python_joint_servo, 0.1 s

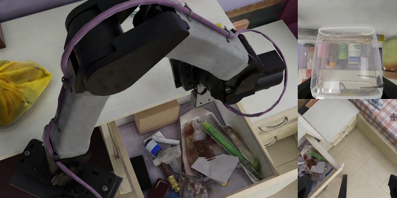R joints -13 76 92 -78 -6 -10, 283 -275 315, 48 0 -88, -1 -100 -1, 90. L joints -45 112 66 -47 -57 85, 327 100 94, 58 61 -54, -73 68 -2, 69. Camera -116 5 716, 44 18 -88, 40 -92 1
right.servo_j([-0.224, 1.318, 1.597, -1.361, -0.113, -0.180])
right.gripper.move(0.090)
left.servo_j([-0.791, 1.947, 1.146, -0.824, -1.003, 1.484])
left.gripper.move(0.069)

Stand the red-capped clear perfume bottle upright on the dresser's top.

left.servo_j([-0.789, 1.998, 1.110, -0.718, -1.038, 1.536])
left.gripper.move(0.062)
